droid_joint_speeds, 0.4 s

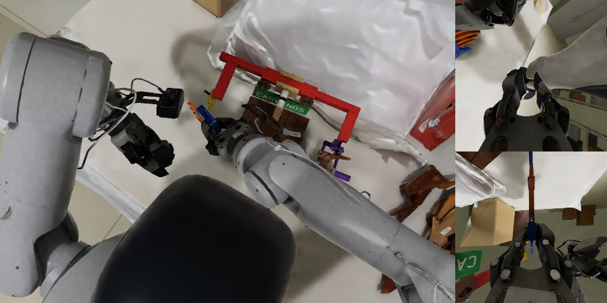R joints 4 -69 -4 -109 174 -17 -43, 352 149 212, 22 67 -71, -95 30 -1, 16. L joints -61 -89 118 -127 21 -57 75, 222 180 246, -15 -82 -56, -67 -34 67, 15. Camera 122 -30 1221, 19 12 -97, 54 -84 0

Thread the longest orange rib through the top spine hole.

[-0.04, 0.00, 0.04, 0.04, -0.02, 0.07, -0.03, 1.00, 0.00, 0.00, 0.00, 0.00, 0.00, 0.00, 0.00, 0.88]
